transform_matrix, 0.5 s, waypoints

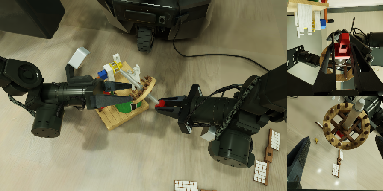R 250 52 249, -27 96 2, 78 21 59, 94. L 250 140 226, -16 -88 -44, 99 -17 -2, 20. Camera 516 163 642, -56 -14 -82, -25 97 0
right matrix: -0.562 0.780 -0.273 0.250 -0.176 0.210 0.962 0.052 0.808 0.589 0.019 0.249; gripper: 0.094
left matrix: 0.057 0.985 -0.163 0.250 0.433 -0.171 -0.885 0.140 -0.900 -0.020 -0.436 0.226; gripper: 0.020

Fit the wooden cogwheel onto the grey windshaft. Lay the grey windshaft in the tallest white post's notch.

right matrix: -0.558 0.782 -0.276 0.252 -0.176 0.214 0.961 0.036 0.811 0.585 0.019 0.248; gripper: 0.095
left matrix: 0.056 0.985 -0.162 0.250 0.435 -0.171 -0.884 0.141 -0.899 -0.021 -0.438 0.226; gripper: 0.000
